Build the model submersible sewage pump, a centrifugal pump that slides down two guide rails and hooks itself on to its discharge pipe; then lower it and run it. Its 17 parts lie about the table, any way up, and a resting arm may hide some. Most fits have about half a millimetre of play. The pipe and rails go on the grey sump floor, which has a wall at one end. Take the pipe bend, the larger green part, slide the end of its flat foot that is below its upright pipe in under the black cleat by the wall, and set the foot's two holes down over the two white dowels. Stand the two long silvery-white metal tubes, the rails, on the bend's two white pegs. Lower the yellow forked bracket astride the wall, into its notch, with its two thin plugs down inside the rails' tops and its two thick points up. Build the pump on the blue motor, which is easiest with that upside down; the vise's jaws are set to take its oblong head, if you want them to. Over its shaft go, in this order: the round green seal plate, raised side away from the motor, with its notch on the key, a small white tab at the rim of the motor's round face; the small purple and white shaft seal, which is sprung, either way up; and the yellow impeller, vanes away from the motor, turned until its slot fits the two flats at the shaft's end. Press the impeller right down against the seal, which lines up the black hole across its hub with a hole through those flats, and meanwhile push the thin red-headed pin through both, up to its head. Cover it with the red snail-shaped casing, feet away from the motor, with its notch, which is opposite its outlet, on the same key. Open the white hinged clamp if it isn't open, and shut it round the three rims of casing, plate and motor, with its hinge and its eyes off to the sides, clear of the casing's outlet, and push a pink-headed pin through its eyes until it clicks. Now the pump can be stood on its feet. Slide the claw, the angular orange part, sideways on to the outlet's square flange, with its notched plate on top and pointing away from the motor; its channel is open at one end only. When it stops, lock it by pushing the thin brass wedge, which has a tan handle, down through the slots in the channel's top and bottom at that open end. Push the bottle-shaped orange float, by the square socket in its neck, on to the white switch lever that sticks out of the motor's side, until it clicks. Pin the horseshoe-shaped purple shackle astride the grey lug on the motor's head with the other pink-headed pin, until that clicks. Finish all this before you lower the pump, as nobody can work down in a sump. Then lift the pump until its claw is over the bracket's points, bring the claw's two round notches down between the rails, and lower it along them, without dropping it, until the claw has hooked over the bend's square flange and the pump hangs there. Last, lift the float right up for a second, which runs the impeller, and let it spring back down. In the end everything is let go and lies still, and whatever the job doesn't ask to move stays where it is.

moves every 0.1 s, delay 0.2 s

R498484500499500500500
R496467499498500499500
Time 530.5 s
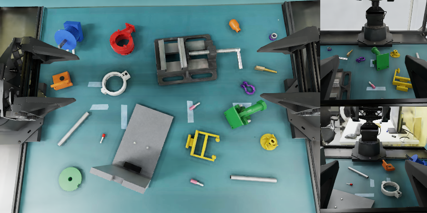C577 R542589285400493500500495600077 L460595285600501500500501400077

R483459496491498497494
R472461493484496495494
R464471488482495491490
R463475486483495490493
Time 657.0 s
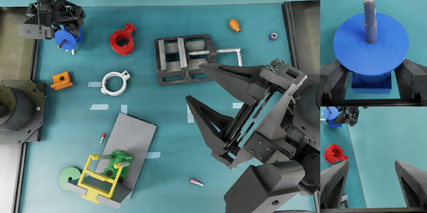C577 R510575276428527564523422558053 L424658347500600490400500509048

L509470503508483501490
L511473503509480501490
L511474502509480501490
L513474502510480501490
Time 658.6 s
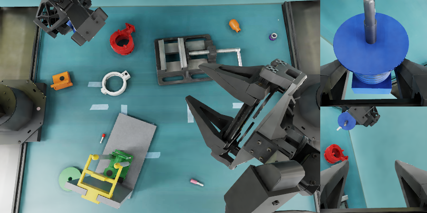C577 R510575276428527564523422558053 L440634342491597523436512424048

L528494500511481495490
L528495499511482494490
L528495499511482493490
L527496499511482492490
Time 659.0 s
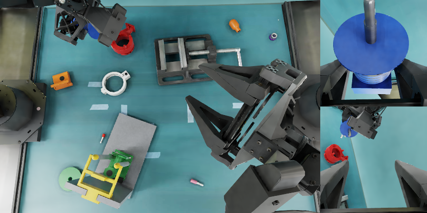C577 R510575276428527564523422558053 L447633340489594532458524413048

L528495500512482492490
L528496499512482491490
L528495499512482491490
L528495499511482491490
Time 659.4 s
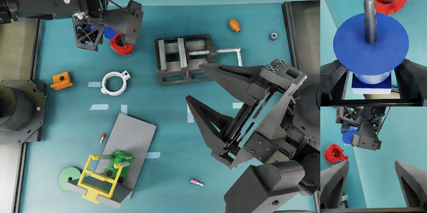C577 R510575276428527564523422558053 L455633338487591540482538409048

L529494499512483490490
L528494499512483489490
L528494499512483489490
L528494499512483488490
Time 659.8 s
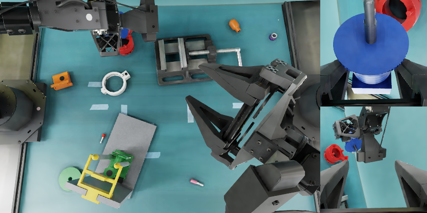C577 R510575276428527564523422558053 L463633337485586548508549413048

L528494499513484488490
L528494499513484488490
L529493498513484487490
L529492498513485487490
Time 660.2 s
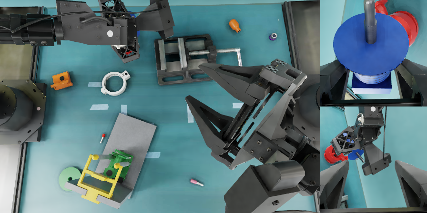C577 R510575276428527564523422558053 L471634335484581556532558425048

L528492499513485486490
L528493498514485486490
L528492498514485485490
L528493498514486485490
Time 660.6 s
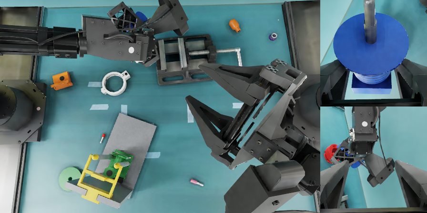C577 R510575276428527564523422558053 L478634334483576562552561440048

L528492498514487484490
L528491498514487484490
L527491498514487484490
L527491497514487483490
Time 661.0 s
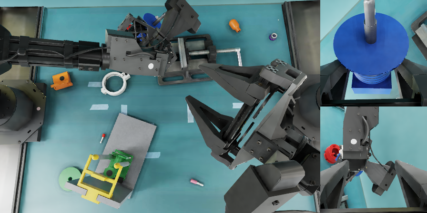C577 R510575276428527564523422558053 L487634332481569570573558463048

L527491498514487483490
L528492497514488482490
L527493497514489482490
L526494497514489482490
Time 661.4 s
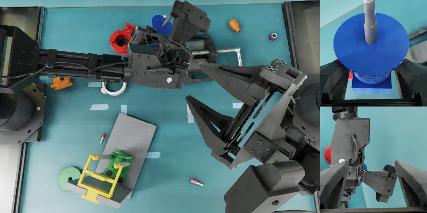C577 R510575276428527564523422558053 L494635331480562575585549482048

L525496498515489482490
L521501499513491484490
L516504499510495488490
L513504500507497490490
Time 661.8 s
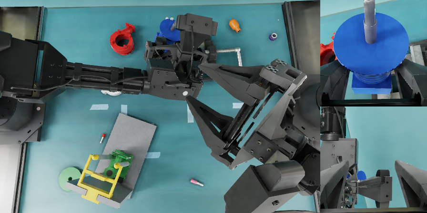C577 R510575276428527564523422558053 L503637329479554582595531504048

L509499502506498493490
L507498502504499495490
L506500501503500496490
L505499502503500497490
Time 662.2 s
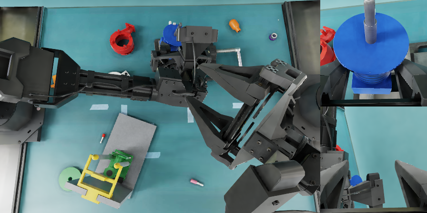C577 R510575276428527564523422558053 L506641329479550584597524510048

L505498502502501497490
L505498502502501497490
L504499502503500497490
L503499502503500497490
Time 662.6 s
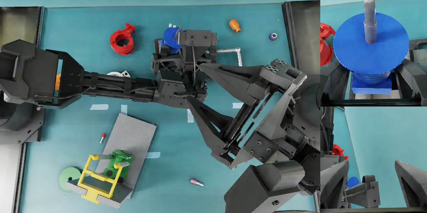C577 R510575276428527564523422558053 L506644329479550584597523510048

L503496502503500497490
L503493502502501498490
L503493502
L502492502502501498490
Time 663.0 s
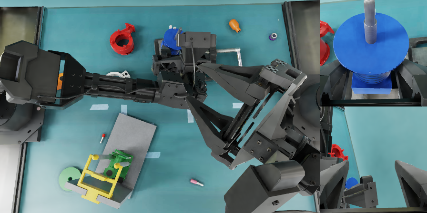C577 R510575276428527564523422558053 L506646329479550584597522510048

L502492502
L502492502
L502493501
L501494501
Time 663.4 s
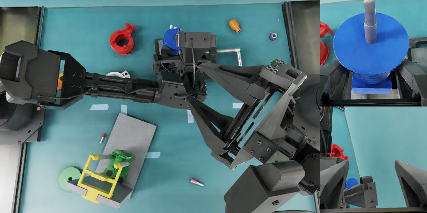C577 R510575276428527564523422558053 L507646329480550584597522510048

L501494500
L501495500
L500496500
L500496500
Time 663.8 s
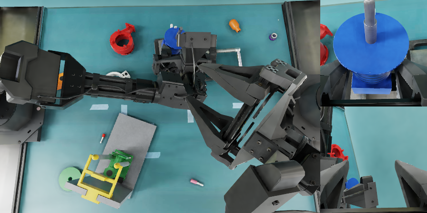C577 R510575276428527564523422558053 L507645329481549585597522510048

L501497500
hold
hold
hold
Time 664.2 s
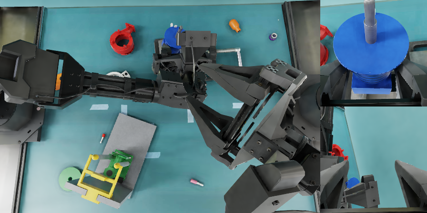C577 R510575276428527564523422558053 L507644329481549585597521510048

L500504500
L501507499
L501507499
L501509499
L501510499
L500510499
L500510499
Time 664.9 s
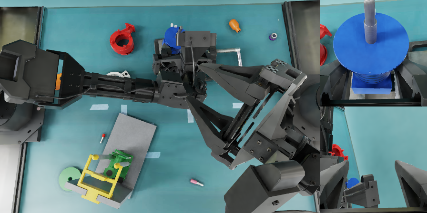C577 R510575276428527564523422558053 L507644329481549585598519510048

L502510500
L504510500
L506509500
L507509500
L505510500
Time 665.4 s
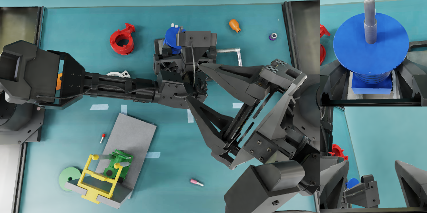C577 R510575276428527564523422558053 L508645329482550585598518510048

L503510500
L501510500
L501509500
L501509500
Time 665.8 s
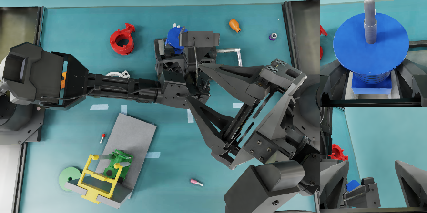C577 R510575276428527564523422558053 L509645329482550585598518510048

L500509500
L500509501
L500509500
L500508499
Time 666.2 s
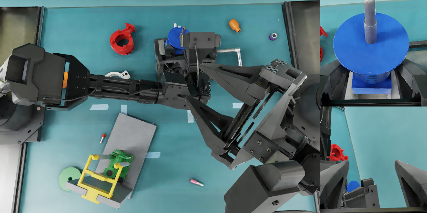C577 R510575276428527564523422558053 L510645329482548586598519510048

L499508499
L499508499
L499508499
L499508499
L499508499
L499508499
L499508499
L499507499
L499507499
L499507499
L498508499500500496490
L497509499500500491490
L496509499500500488490
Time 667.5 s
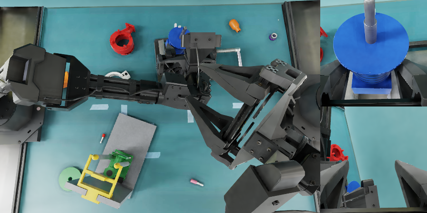C577 R510575276428527564523422558053 L510645329482548586598519510048

L496509499499500487490
L496509499499500490490
L496508499499501493490
L497508499499501497490
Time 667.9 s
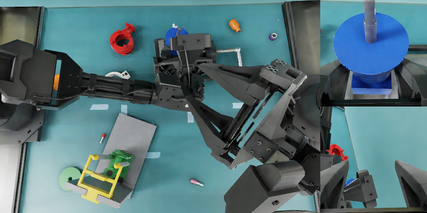C577 R510575276428527564523422558053 L509645329487548587599506511048

L498508499
L497508499
L497511498
L497511498
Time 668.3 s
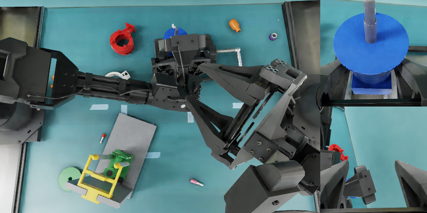C577 R510575276428527564523422558053 L509646330491548587599500510048

L497513499
L497513499
L497512499
L498512499
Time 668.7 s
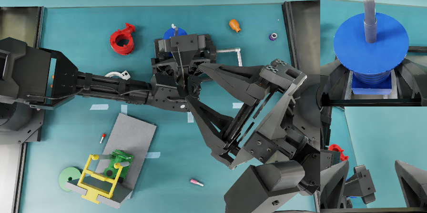C577 R510575276428527564523422558053 L509646330491548587599499510048

L497513499
L497512499
L497512499
L497513499
L497513499
L497513499
L497512499
L497513499
L497513499
L497513499
L497512499
L497512499
L497513499
L497513499
L497512499
L497513499
L497513499
L497512499
L497513499
L497513499
L497512499
L497513499
L497513499
L497512499
L497512499
L497513499
L498508499
L499503499499500501490
L499500499
L499496500500500500490
L496497499
L493498498499500501490
L493498499
L494498499
L495498499
L495497499
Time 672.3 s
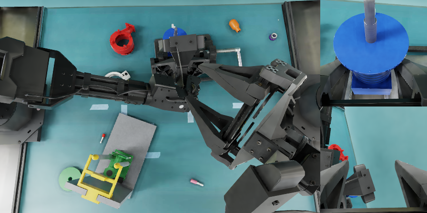C577 R510575276428527564523422558053 L509646330492548587600499509048

L495497499
L495497499
L495497500
L497498500
L498498500
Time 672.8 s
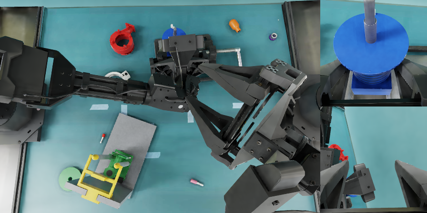C577 R510575276428527564523422558053 L508645329492548587600499510048

L501497500
L501497500
L501497501
L501497501
L501497500
L501498500
L500498501
L500498501
L501498500
L501499500
L501500500
L501502501
L501503500501501499490
L502504500
L501505501
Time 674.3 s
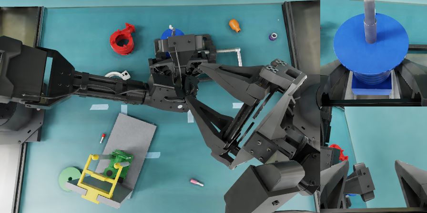C577 R510575276428527564523422558053 L507646329491549587599500510048

L501505500
L501505500
L501504500
L501504500
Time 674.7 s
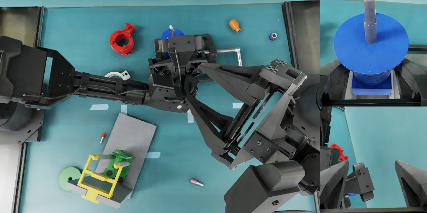C577 R510575276428527564523422558053 L507646329491548587600500510048

L501504500
L501504500
L501503500
L501503500
L500503500
L500503500
L500503500
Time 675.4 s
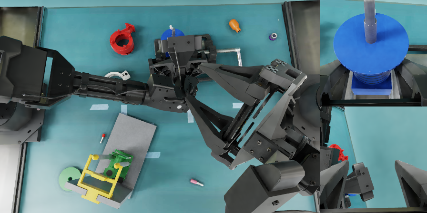C577 R510575276428527564523422558053 L507646329492548587600499510048

L500503500
L500503500
L500502500
hold
hold
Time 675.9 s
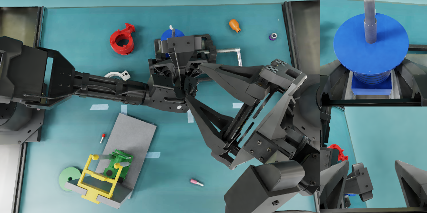C577 R510575276428527564523422558053 L507647329492548587600499510048

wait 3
L501503500
L501507500
L500506500
L500506500
L500507500
L500507500
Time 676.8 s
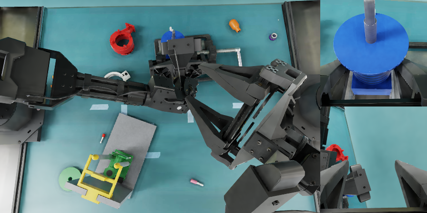C577 R510575276428527564523422558053 L507648329492548587600500510048

L500507500
L500507500
L500507500
L500504500
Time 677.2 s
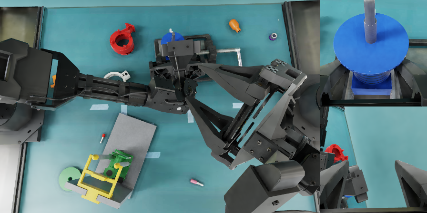C577 R510575276428527564523422558053 L507651329492548587600500510048

L500504501
L500503501
L500503500
L500503500
L500503500
L500503500
L500503500
L500503500
L500503500
L500503500
L500503500
L500503500
L500503500500500500517
L500503500500500500517
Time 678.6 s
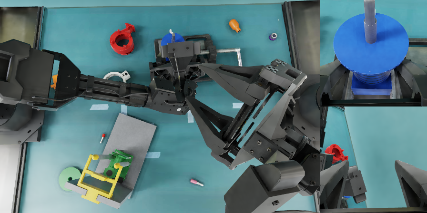C577 R510575276428527564523422558053 L507651329492548588600500510048

L499501500499500501512
L498498500
L498498500
L499498500
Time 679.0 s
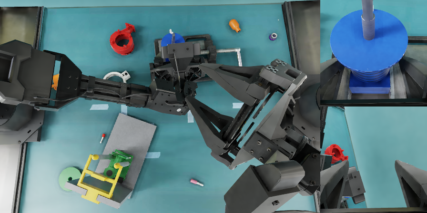C577 R510575276428527564523422558053 L508653329493548587600499509063

L499498500
L500498500
hold
hold
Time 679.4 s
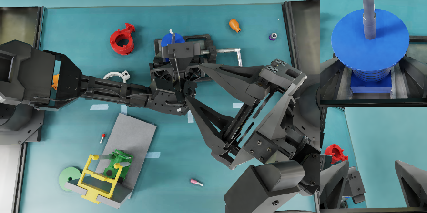C577 R510575276428527564523422558053 L507653329492548587600500509063

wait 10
L501493496501500499500
L501489492
L503484481
L505481472
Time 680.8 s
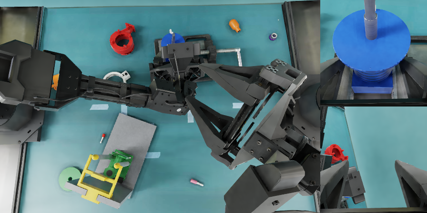C577 R510575276428527564523422558053 L507652329491548587600500510063

L503471467499502497500
L501462466498503496500
L493451470496504493500
L486446472493505491500
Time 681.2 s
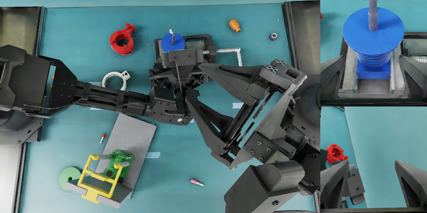C577 R510575276428527564523422558053 L507647322492548587600500510063

L477447471492508490500
L472451470491509491500
L471467469493510494506
L471480469494510497506
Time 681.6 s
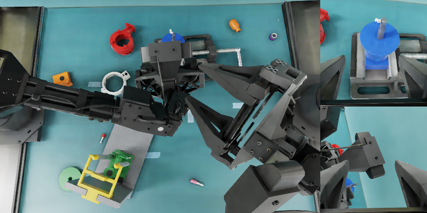C577 R510575276428527564523422558053 L503626311504555583599488503063

L472489470495510499500
L481496479496507499500
L481501478497508500500
L477504476497509501500
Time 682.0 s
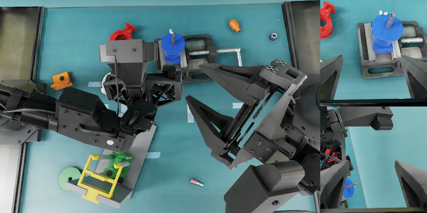C577 R510575276428527564523422558053 L493616301517561578598482493068

L472504469496511501500
L480505476497508501500
L480507477497508502500
L477509476497510502500
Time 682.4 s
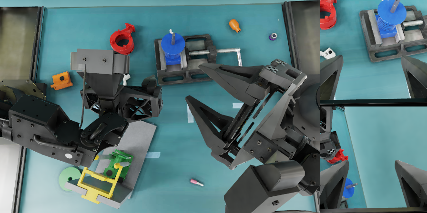C577 R510575276428527564523422558053 L486614294524563574597481484068

L472508470496512501500
L480508476497509501500
L480509476497509501505
L476510475497511502505
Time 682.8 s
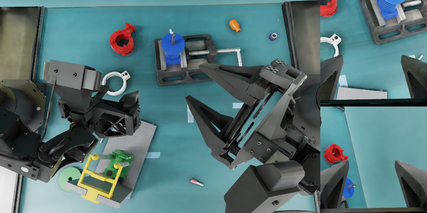C577 R510575276428527564523422558053 L477614284534567566594480473068

L472510469496514501500
L481510477497510502500
L481511478497510502500
L478511476496512501500
